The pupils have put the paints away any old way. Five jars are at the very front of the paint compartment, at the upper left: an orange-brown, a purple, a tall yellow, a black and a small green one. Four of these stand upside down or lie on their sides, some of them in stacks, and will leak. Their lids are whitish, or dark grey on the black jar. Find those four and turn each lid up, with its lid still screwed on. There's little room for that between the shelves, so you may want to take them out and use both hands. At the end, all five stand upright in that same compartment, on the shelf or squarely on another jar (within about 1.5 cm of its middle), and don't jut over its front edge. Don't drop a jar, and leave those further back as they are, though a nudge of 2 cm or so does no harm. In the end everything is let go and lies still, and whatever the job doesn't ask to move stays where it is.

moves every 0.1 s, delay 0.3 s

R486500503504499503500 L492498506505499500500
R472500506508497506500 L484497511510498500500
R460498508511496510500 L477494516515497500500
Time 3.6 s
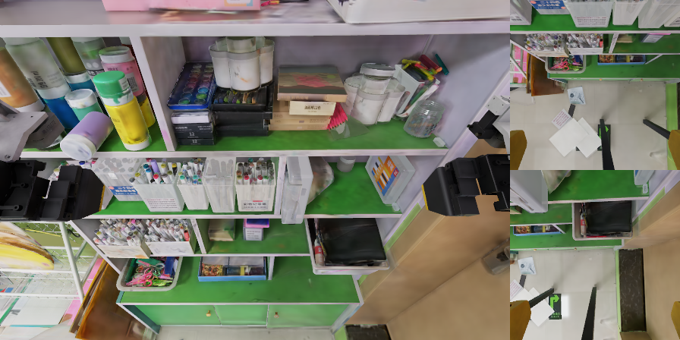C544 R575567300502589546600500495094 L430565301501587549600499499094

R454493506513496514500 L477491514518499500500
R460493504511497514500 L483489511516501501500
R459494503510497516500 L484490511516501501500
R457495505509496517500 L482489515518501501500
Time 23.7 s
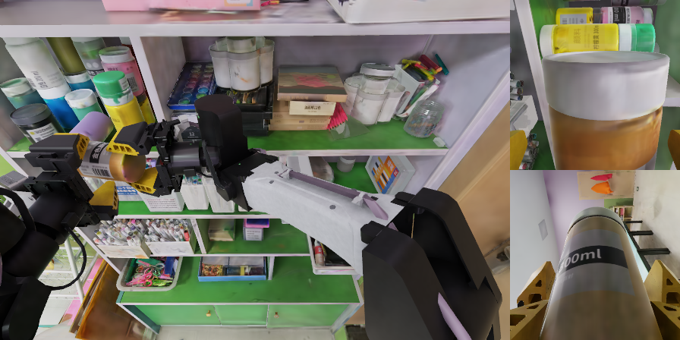C544 R441567322400502493502600497062 L432568325503502600500400502094

L498496504
L497496504501498500460
L497496504501498500460
L498496504501498500477
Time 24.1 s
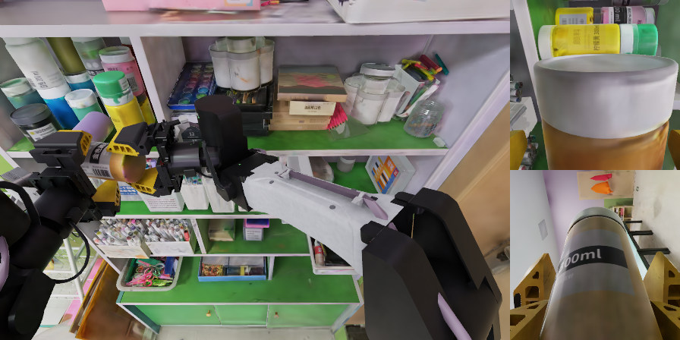C544 R441567322400502493502600497062 L432568327503502600500400502094

R500498500 L497499503500498500489
R500498499 L497499502500497500489
R499498499 L496499501500497500489
R499498498 L496499501
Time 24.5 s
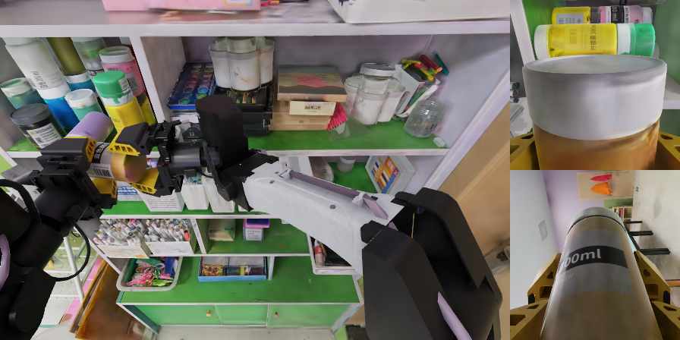C544 R442567323400502493502600496062 L432568327503502600501400502063

R499498498 L496499501
R499498498 L496499500
R499498498 L496499500
R499498498 L496499500
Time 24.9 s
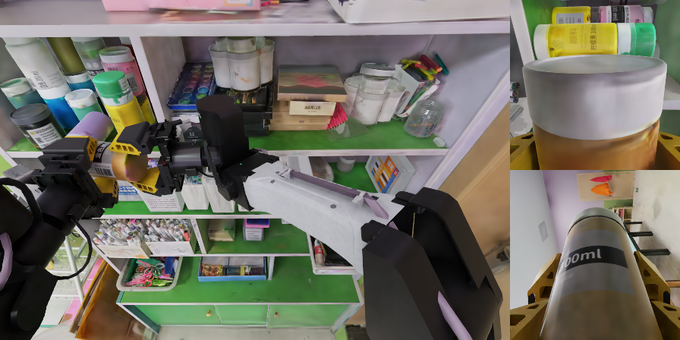C544 R442567323400502494502600496062 L432568328503502600500400502063

R499498498 L497499500
R499498497 L497499500
R499498497 L498499500
R499498498 L498499500
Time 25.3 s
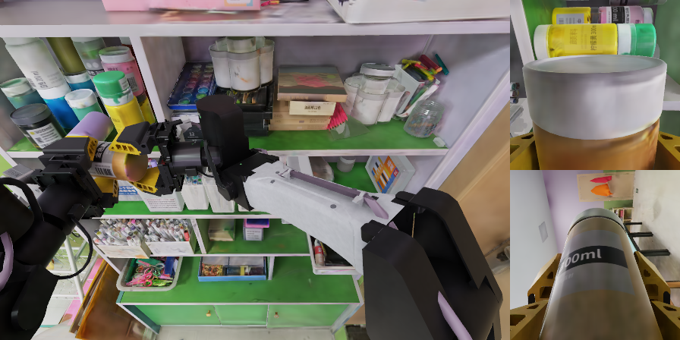C544 R442567323400502494502600496062 L432568328503502600500400502063

R499498498 L498499500
R499498497 L498499500
R500498498
R500498498
R500498498
R500498498
R500498498501499500533
R500498498501499500533
R500500500500500500519 L501497499
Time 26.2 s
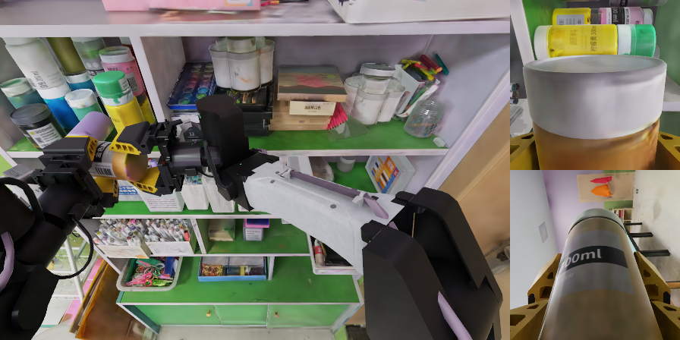C544 R442567323400502494502600496062 L432568328502502600500400502063

R501507507498502499500 L508493498502505501490
R501508508497502499500 L508494498502505501490
R501508508497502499500 L508494498502505501490
R515508509497502499500 L507495498502504501490
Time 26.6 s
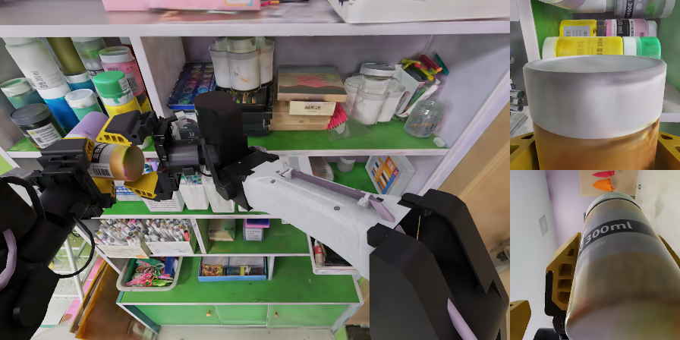C544 R441565321400501491501600499094 L430569329497504600500400504063

R530508509498502499500 L507495498502504501490
R532509507498502498500 L506496498501504501490
R541510510497503498500 L493496499501502501490
R544511509497502498500 L479495499501499502490
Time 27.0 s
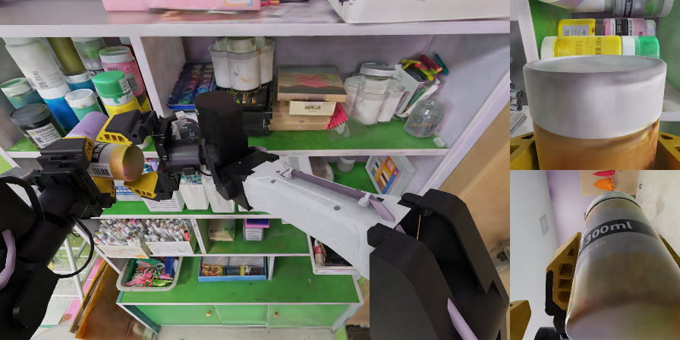C544 R443564320401500490500600500094 L430568328499503600500400503063

R547513509497502498500 L468496500501497503490
R541515508496501497500 L465491505502497506490
R533520505495500497500 L467486510503498510490
R528523503495500497500 L467482513503497512490
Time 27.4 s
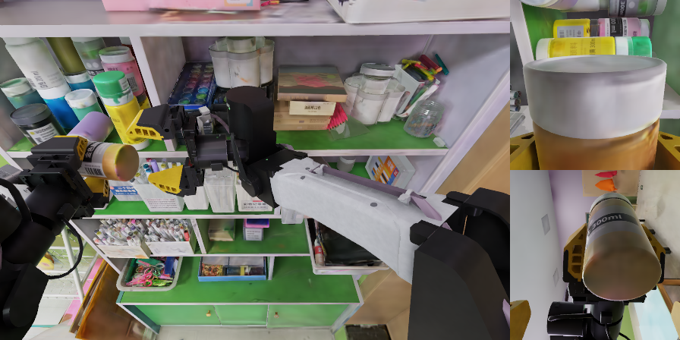C544 R455562322400499492499600501094 L426567327499502600502400502063

R521524503494500496500 L477486510502498510490
R513522503494501497500 L475486510502497511490
R507521502495501497500 L471486511502496512490
R504522503495502497500 L463483513502494513490
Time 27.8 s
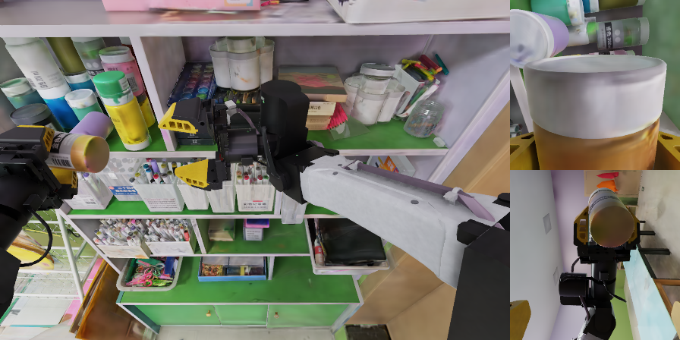C544 R465561323400499491498600502094 L414563330493498600511401499063

R503522504494502497500 L472488510501495510490
R503521505494502497500 L473488510501495511490
R503521505494502497500 L470486511501495512490
R503518505495502497500 L462483512502493514490
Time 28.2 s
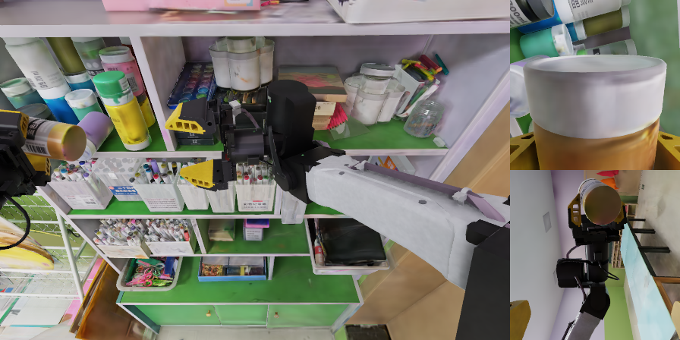C544 R467560323400499490498600502094 L402557333487494599525403497063

R502513505497502498500 L471489509501494510490
R501508504 L473490509500495510490
R500505503 L475491510500495510490
R499504502 L472490510500494510490
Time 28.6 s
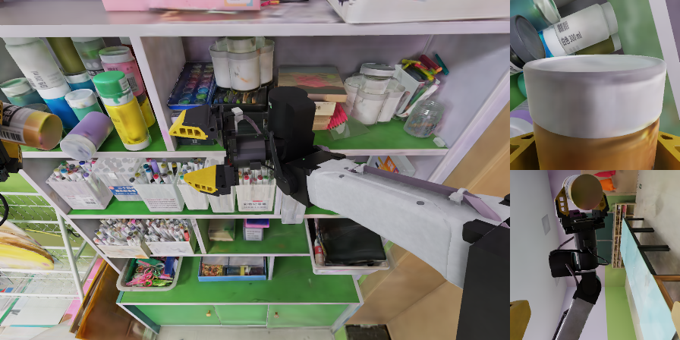C544 R468564323400500491500600498094 L393552336483490598536407497063

R499504502 L475493508500494508490
R499504502 L479494507500495507490
R499504502 L484496505500496505490
R499504502 L486497506500496507490
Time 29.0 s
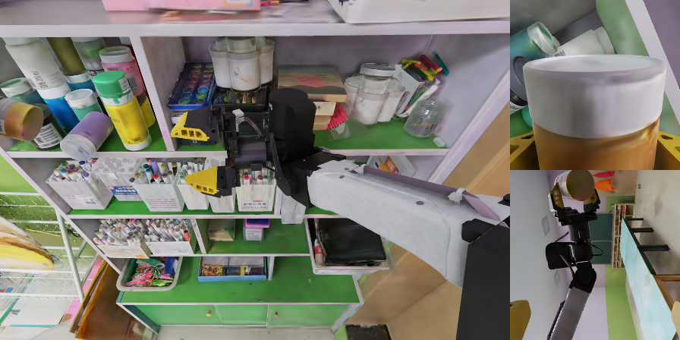C544 R468565323400500491501600498094 L386548338480487597546411498063

R499504502 L487498507499496508490
R499503501 L487499508498496509490
R499503501 L488499507498496509490
R499503501 L489500507498496508490
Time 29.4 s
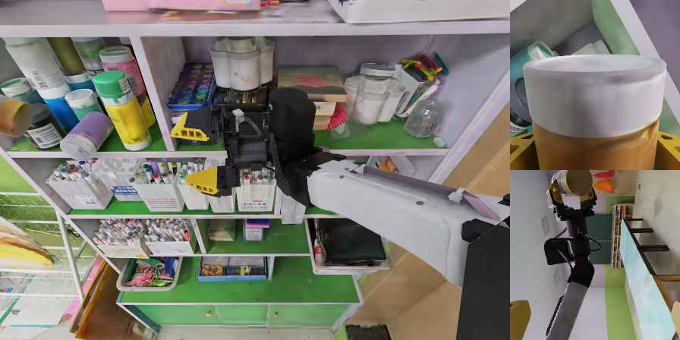C544 R468565323400500491501600498094 L382546340478486597553415499063

R499503501 L490502507497496510490
R499503501 L491503508496495512490
R499502500 L492504507491492531490
L493504505486488550490
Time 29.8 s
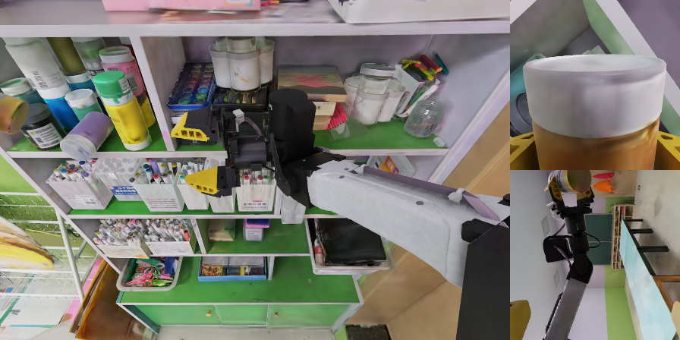C544 R468565323400501492501600498094 L380544341478485596561421501063

L494504504482486564490
L494504504481485571490
L494504504486488552490
L494504504491492532490
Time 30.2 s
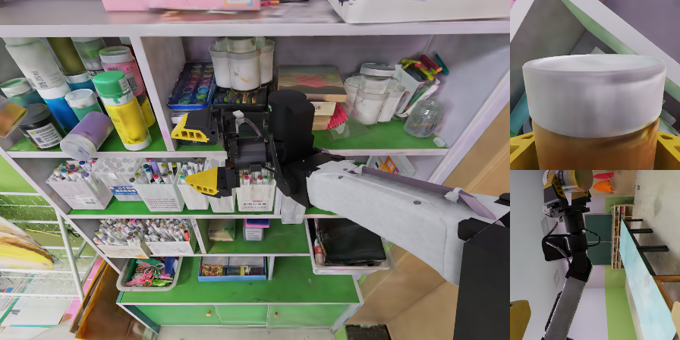C544 R468565323400501492501600498094 L379544342478485596583446510063

L495504504495495515490
L495503503498496507490
L495503503499497503490
L495503503
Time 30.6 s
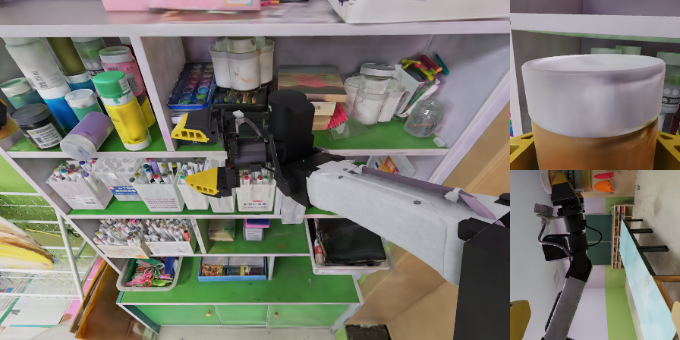C544 R468565323400501492501600498094 L379544342478485596598494521063

L496503503
L497501502
L498499501
L499498500
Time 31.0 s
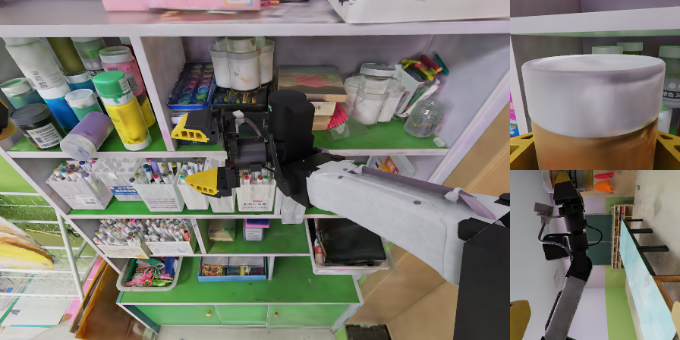C544 R468565323400501492501600498094 L378545343478486596597500523063

hold
hold
hold
hold
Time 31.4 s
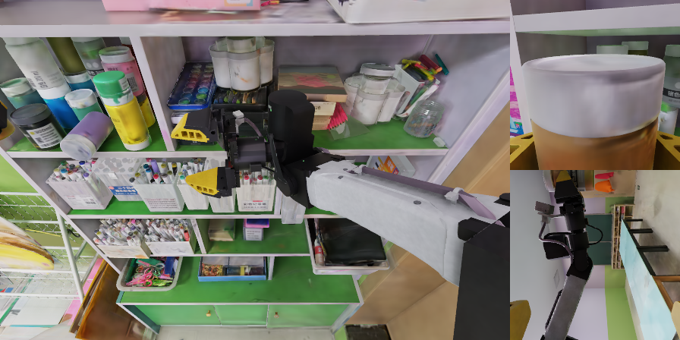C544 R468565323400501492501600498094 L377545343476485596597500524063

L499500508
L497499515501500500490
L497500518
L500502514
L501501512501501500490
L501498510
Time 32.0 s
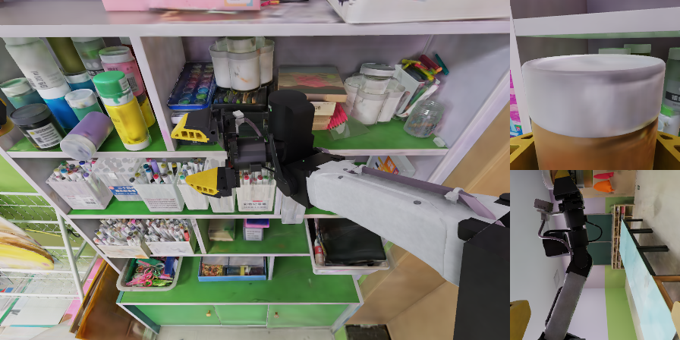C544 R468565323400501492501600498094 L376544345475484596597500525063

L501498510
L501499510501500500490
L501500510
L501500510
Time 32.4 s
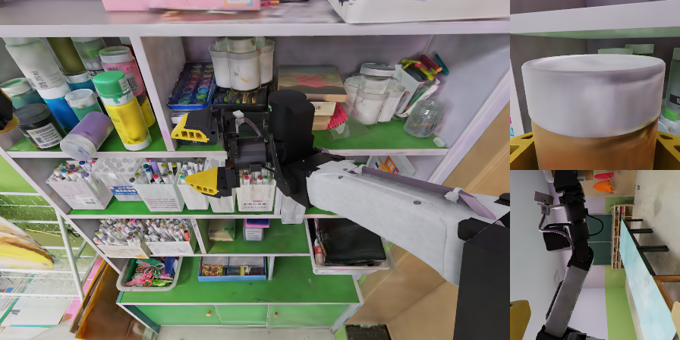C544 R468565323400501492501600498094 L375545349476484596597500525063

L502500508501501500490
L502499505
L503500503
L504500502
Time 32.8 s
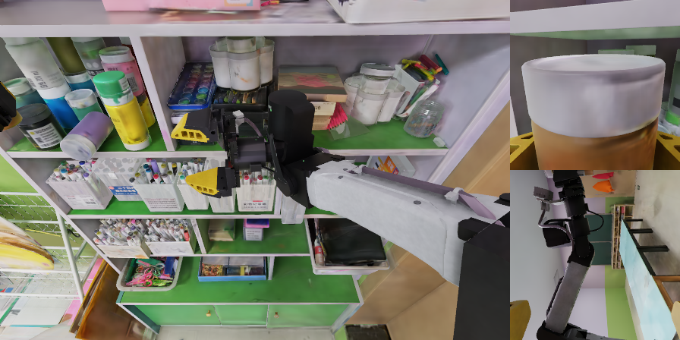C544 R468566323400501492501600498094 L374545352475483595597500525063

L504500502
L504500502
L503500502
hold
hold
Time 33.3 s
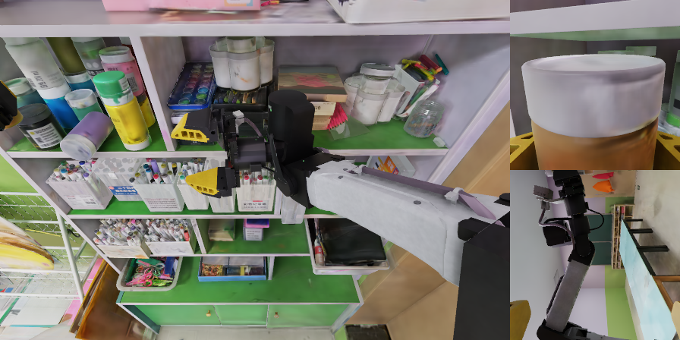C544 R468566323400501492501600498094 L374545353476482595597500525063

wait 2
L499499504
L498499508499500500490
L497500512
L496502514
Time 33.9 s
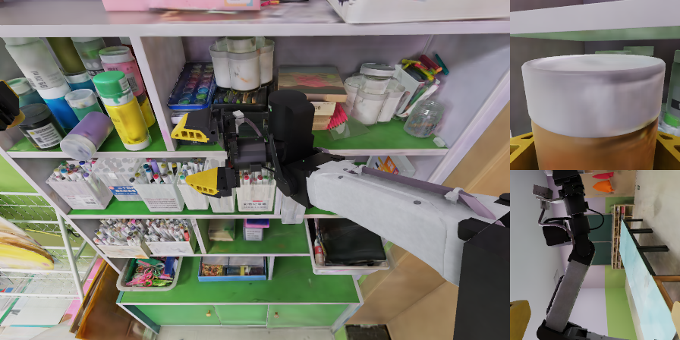C544 R468566323400501492501600498094 L375544353476482595597500524063

L495504515
L495504516
L494504518
L493502520
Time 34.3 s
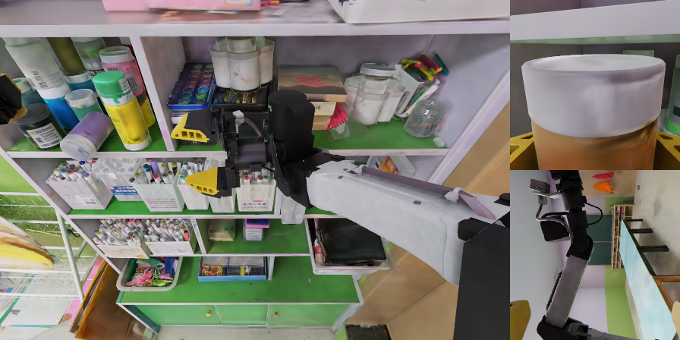C544 R468566323400501492501600498094 L374543358477481596597500523063

L493502521
L492503521
L492503521
L492503521
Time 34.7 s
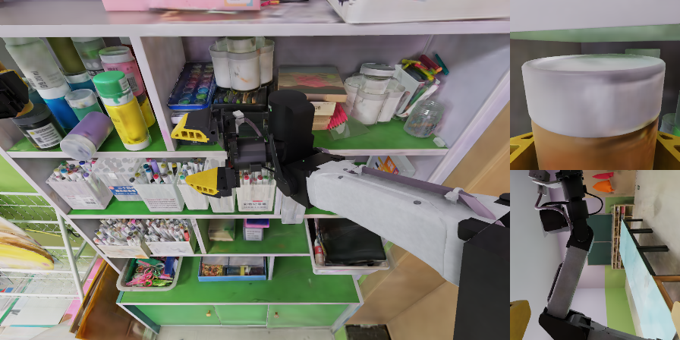C544 R468566323400501492501600498094 L373544364477482596597500523063

L495507513
L498510506
L499513501
L499514500
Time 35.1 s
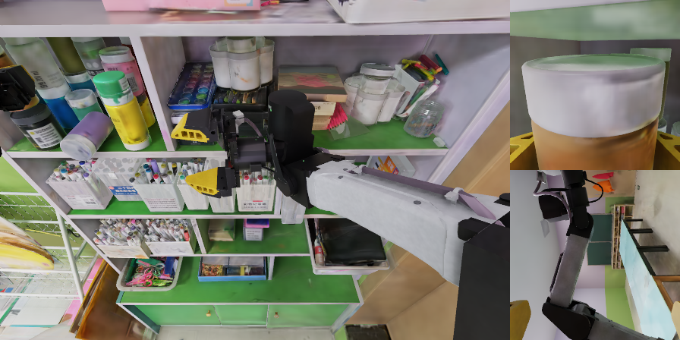C544 R468566323400501492501600498094 L371544371477482596597499523063

L499518500
L498523501496499499490
L498526501495499499490
L498527502495499499490
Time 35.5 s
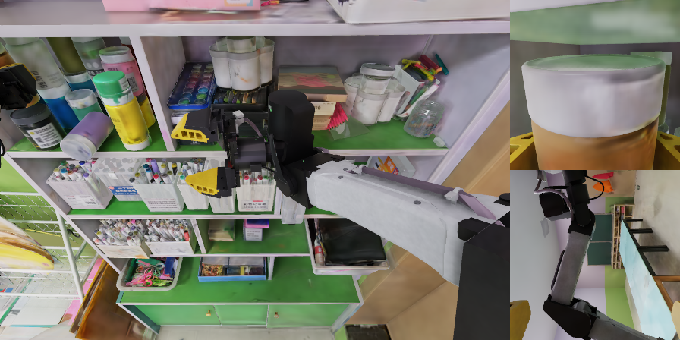C544 R468566323400501492501600498094 L371543372477479595597500523063

L498527502494499499533
L498526502494499498533
L498527502493499498520
L498528502493500498500
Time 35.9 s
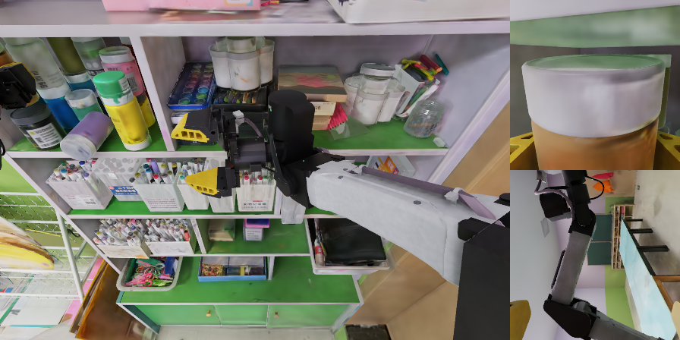C544 R468566323400501492501600498094 L371543372477477595597501524068

L499528502493500498500
L499522502494500498500
L503511492497500499500
L507502482
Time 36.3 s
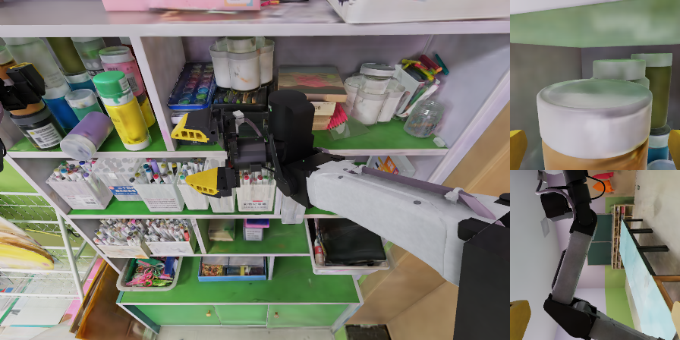C544 R468566323400501492501600498094 L370546372476479595597501524094

L511494468
L513480457503500502500
L511474463504501503500
L508477462504501502500
